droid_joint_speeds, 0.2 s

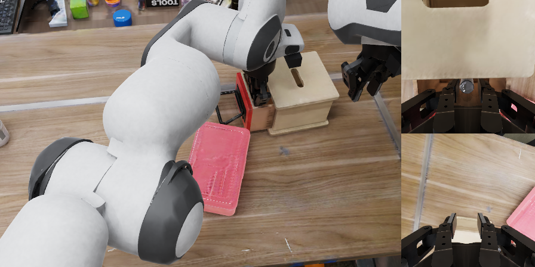R joints 21 -1 -33 -126 -1 125 108, 516 -363 254, 0 0 -100, -26 97 0, 32. L joints -32 67 -5 -45 1 114 7, 664 -204 76, 0 -6 -100, -100 -8 1, 29. Camera 12 3 883, 57 -7 -82, -12 -99 0

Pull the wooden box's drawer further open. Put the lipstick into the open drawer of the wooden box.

[0.00, 0.00, 0.00, 0.00, 0.00, 0.00, 0.00, 0.63, 0.00, 0.01, 0.00, 0.01, 0.00, 0.00, 0.00, 0.66]
